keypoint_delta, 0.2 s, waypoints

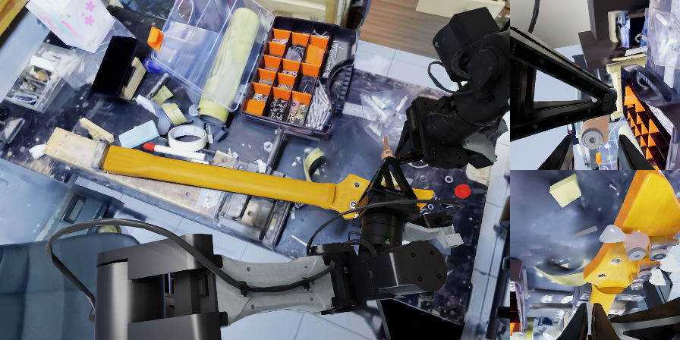R 186 557 223, -34 94 -8, -4 -10 -99, 5. L 157 550 199, 24 14 96, -16 98 -10, 29. Camera 721, -9 93 35, 100 10 0

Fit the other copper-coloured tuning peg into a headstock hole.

R500501500500499494500500504 L501501508502503499503494500
